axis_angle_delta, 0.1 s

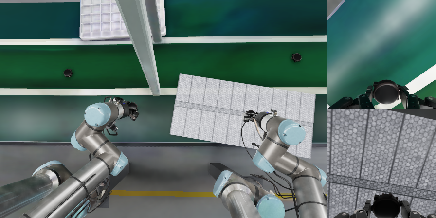R 382 -396 84, 29 0 -96, 0 100 -1, 53. L 419 184 93, 22 -19 -96, 66 75 0, 50. Camera 294 2 993, 13 3 -99, 0 -100 -3

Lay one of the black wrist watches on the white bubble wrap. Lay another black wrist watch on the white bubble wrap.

right position: -6.6 -2.3 -3.6; rotation: 0.42 -0.91 -0.01 0.1; gripper: 1.4
left position: -5.5 -9.7 -0.2; rotation: 0.00 0.00 -1.00 14.5; gripper: 1.0
